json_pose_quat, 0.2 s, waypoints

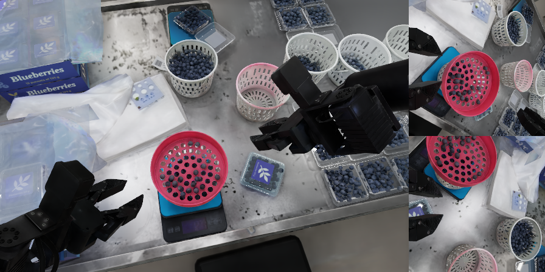R 355 61 269, 36 31 -88, 56 -83 -6, 29. L 281 370 271, 41 -49 -77, -77 -64 0, 44. Camera 135 249 826, 40 -10 -91, -21 -98 1
{"right": {"position": [0.355, 0.061, 0.269], "rotation": [0.099, -0.929, -0.276, -0.224], "gripper": 0.029}, "left": {"position": [0.281, 0.370, 0.271], "rotation": [0.145, 0.852, -0.398, 0.308], "gripper": 0.044}}

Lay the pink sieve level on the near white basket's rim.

{"right": {"position": [0.355, 0.056, 0.273], "rotation": [0.101, -0.929, -0.276, -0.226]}}
